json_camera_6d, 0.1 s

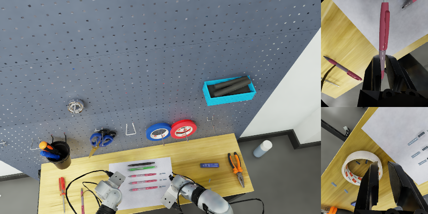R 71 356 1041, 0 43 90, -79 -55 26, 15. L -207 375 1002, -5 48 88, 84 49 -22, 9. Camera 1132, 1 -49 -87
{"right": {"position": [0.071, 0.356, 1.041], "rotation": [-0.610, 0.713, -0.344, -0.792, -0.552, 0.260], "gripper": 0.015}, "left": {"position": [-0.207, 0.375, 1.002], "rotation": [0.538, -0.729, 0.424, 0.842, 0.491, -0.223], "gripper": 0.009}}

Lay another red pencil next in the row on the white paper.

{"right": {"position": [0.086, 0.355, 1.041], "rotation": [-0.470, 0.792, -0.389, -0.882, -0.426, 0.201], "gripper": 0.014}, "left": {"position": [-0.175, 0.374, 1.004], "rotation": [0.690, -0.626, 0.364, 0.722, 0.626, -0.294], "gripper": 0.000}}
